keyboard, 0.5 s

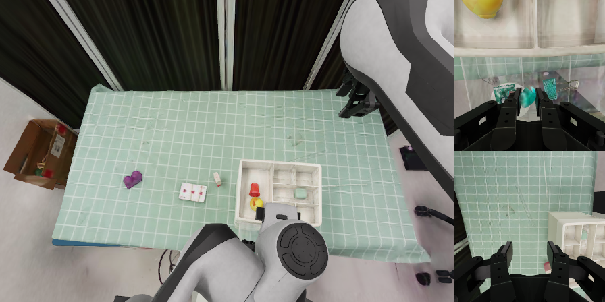R 254 434 293, -1 100 0, -8 0 -100, 46. L 101 665 1, 0 100 0, 99 0 -14, 19. Camera 842, 0 93 38, 100 -1 0

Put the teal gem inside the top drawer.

L> f12 x19
